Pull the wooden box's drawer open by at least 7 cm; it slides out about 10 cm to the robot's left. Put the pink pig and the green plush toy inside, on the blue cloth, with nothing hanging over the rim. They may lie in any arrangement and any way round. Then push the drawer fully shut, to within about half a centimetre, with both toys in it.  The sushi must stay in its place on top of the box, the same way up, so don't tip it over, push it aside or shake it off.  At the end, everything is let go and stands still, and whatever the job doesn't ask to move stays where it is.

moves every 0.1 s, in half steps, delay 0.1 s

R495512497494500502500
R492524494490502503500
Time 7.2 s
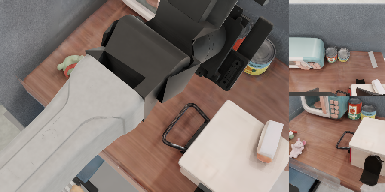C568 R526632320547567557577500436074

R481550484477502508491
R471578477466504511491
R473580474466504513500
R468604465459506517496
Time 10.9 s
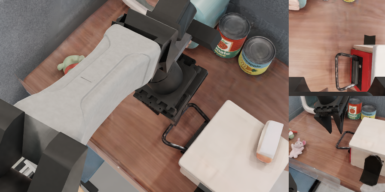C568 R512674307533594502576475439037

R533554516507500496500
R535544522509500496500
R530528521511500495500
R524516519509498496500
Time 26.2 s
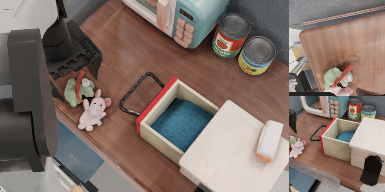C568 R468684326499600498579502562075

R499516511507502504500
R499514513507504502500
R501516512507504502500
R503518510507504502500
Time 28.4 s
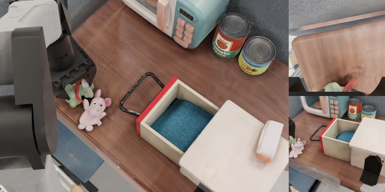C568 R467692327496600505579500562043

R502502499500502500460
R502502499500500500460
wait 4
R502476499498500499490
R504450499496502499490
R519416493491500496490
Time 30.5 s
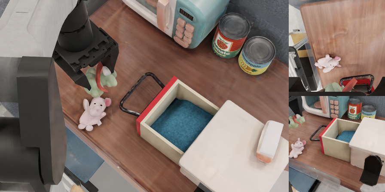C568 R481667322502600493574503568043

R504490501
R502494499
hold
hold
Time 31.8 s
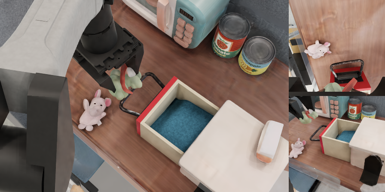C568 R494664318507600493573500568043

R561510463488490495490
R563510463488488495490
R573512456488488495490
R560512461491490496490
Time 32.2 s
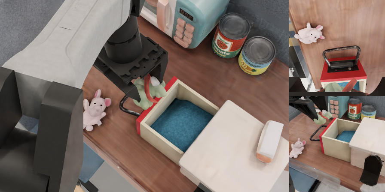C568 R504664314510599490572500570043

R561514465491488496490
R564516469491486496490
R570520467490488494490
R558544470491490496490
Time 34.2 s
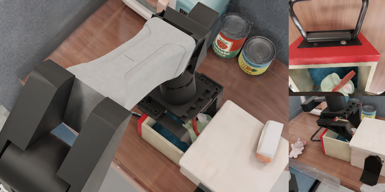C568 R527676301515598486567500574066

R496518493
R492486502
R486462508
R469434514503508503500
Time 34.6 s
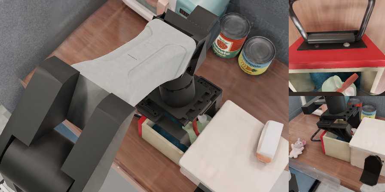C568 R526677301515598484567502574066

R453410525509516502500
R436426525515528502500
R424446516520538505500
R417466507522548507500
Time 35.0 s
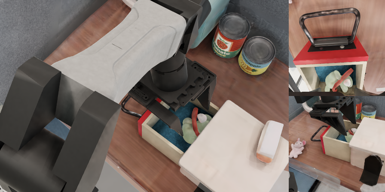C568 R521669305514598485571501570066

R417476507525552508500
R416480510527552507500
R413484508527554507500
R414486512529554507496
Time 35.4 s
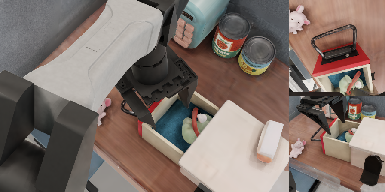C568 R510667306510599491585496553066

R417486514529554507500
R418486517531554506500
R421486521531554506500
R421492521531554506500
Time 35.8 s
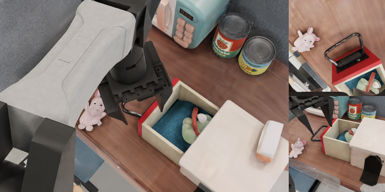C568 R499667306508600498595493532061

R425496522531554508500
R427504521531556508495
R429508523531556508495
R434516526533554508500
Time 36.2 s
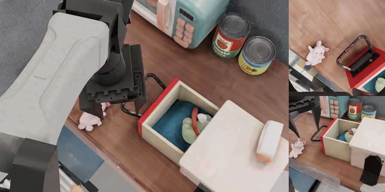C568 R489669307508600506599491508056

R439520526533552508500
R457510526526540506500
R464508528526536506500
R468506529526534504500
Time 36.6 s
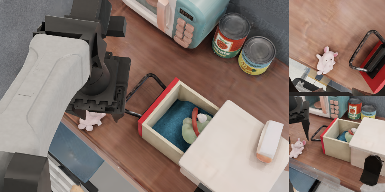C568 R481674307508599512599493488057

R469508523524530504500
R474504519521526503500
R481500522521524501500
R485498521519520501500
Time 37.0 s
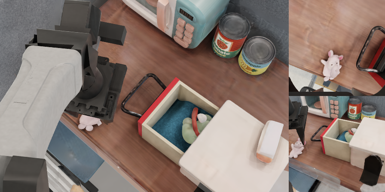C568 R476678309509598517596496474057

R485496521517518502500
R484496519517518502500
R484496517516516500500
R487494514515514500500
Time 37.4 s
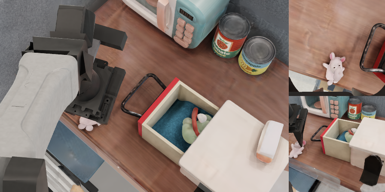C568 R474680310511597520594497466057

R491490515513510501500
R496486516513506501500
R497484513510504499500
R496486509508502500500
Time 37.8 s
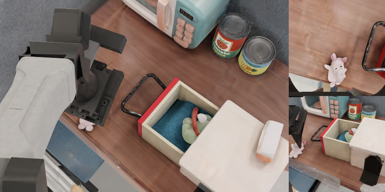C568 R474681310511597522592498462057

R496486509508502500500
R496486507508502500500
R497490505
R499496502
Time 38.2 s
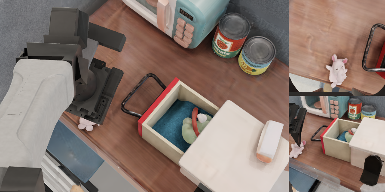C568 R473680311512596525592499461057

hold
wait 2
R502508501
R503512503
R503518505
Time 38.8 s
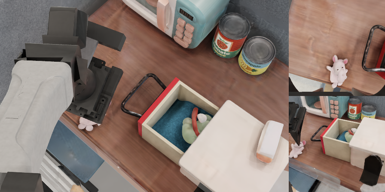C568 R473679312512596527592499460057

R503522505
R506526507
R506524507
R506524509
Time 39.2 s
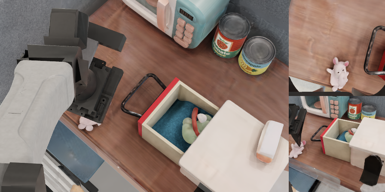C568 R473681313512596527592499460057

R506524509
R506524507
R508524506
R508524506
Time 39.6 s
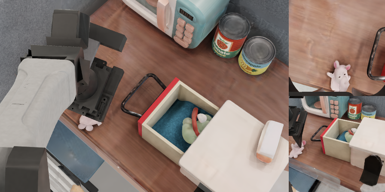C568 R473684314512596527592500460057

R508524506
R507522504
R507522502
R506524500
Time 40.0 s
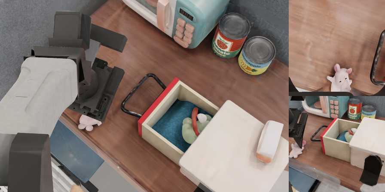C568 R473686315512595527592499461057

R508526498
R508526498
R508526498
R506526500
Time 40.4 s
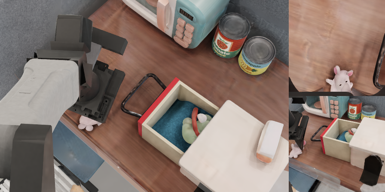C568 R474689315512596527592499461057

R506526498
R506526498
R506526498
R500500500500500500500
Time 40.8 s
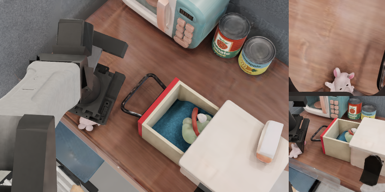C568 R474692315512596527592499461057

hold
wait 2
R504500499500502500460
R504500499500502500460
R502500499500500500460
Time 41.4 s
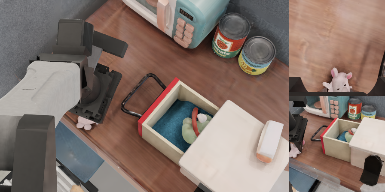C568 R474692315512596527592499461034

R500500500500500500475
R500502500500500500476
R500502500500500500476
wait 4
R504476499
R506450498498498501490
R524416496499502502490
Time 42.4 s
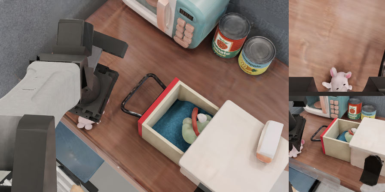C568 R474691315512596527592499461025

R541390498502506506490
R562386492502510508490
R566396476499512511490
R558416468495508512490
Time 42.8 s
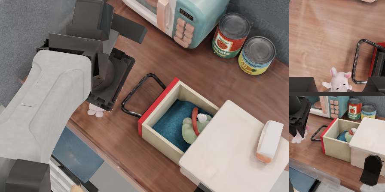C568 R483676317515594530588501453025

R545428466493504514490
R518452475495498512490
R500470484496494509490
R487484489496492507490
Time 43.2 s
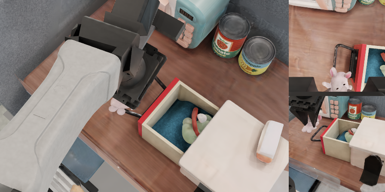C568 R492667314514595528584504446025

R486486493498492507490
R489484499500494506490
R490484503501494504490
R493486504
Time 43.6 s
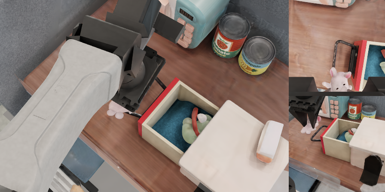C568 R491667313511596526585504448025

R497490503
R496494501
hold
hold
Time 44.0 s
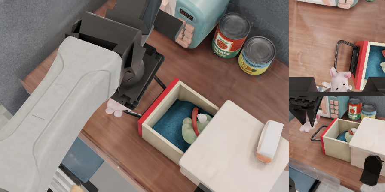C568 R491665313510596527586505449025

hold
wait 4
R531500494502508501490
R560502486503516505490
R557502489503516505490
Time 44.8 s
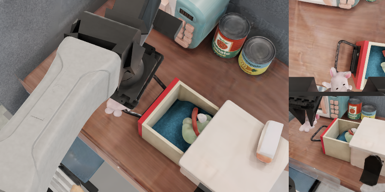C568 R492665313509596527585506448024

R569502488503518503490
R569508488503516505490
R579512487503518510490
R587526483503522510490
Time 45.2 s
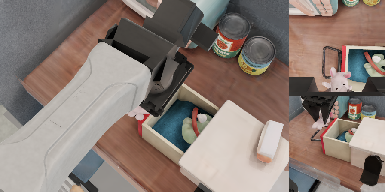C568 R503664310511595529578510439024

R582538489503520510490
R551558497502512506490
R526572504503504503490
R508580508
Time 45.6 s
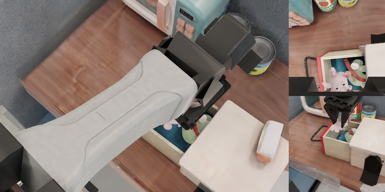C568 R514668307512595528570512430024

R497586505
R499568504
R502548506
R502530506501500502516
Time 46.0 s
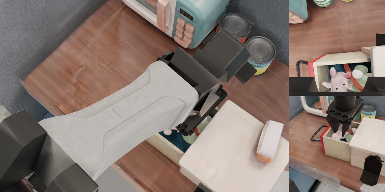C568 R514676308511595529570513430024

R499526502499500502516
R495528497497502505516
R493528496495502505500
R492528494495502505500
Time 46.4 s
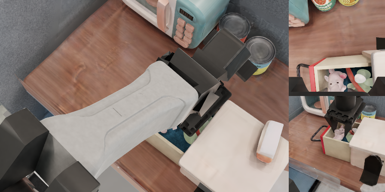C568 R515677309513594531571513431040

R492528492495500505500
R492524492495502505500
R494514493
R499482498
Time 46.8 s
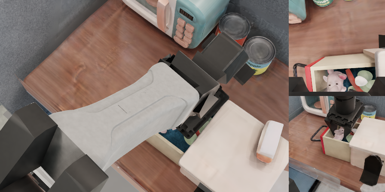C568 R514679308511595529570513430039

R499454498
R493430504492498494500
R488410511487494483500
R481416515481492474500
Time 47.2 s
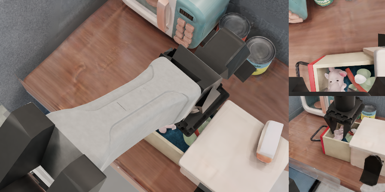C568 R514676309510596527571512431039

R478428510475492469500
R473438509478494473500
R470444512484494477500
R490456501489500482500
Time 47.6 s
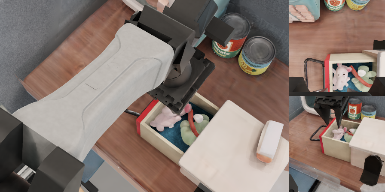C568 R510668313522596517578494437039

R507468486493506487500
R512474484496508491500
R513476488498506492500
R513476493500506492500
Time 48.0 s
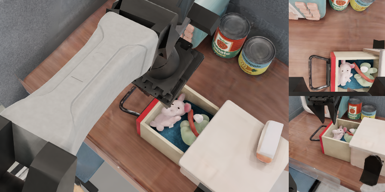C568 R507666313525596513578488439039

R513476495500504494500
R512478497502504493500
R508482498
R505488497
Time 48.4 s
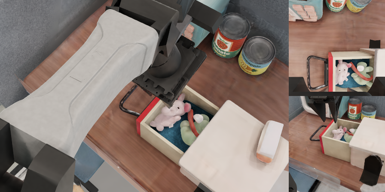C568 R509664313527595513577486438039

R503494497
hold
hold
hold
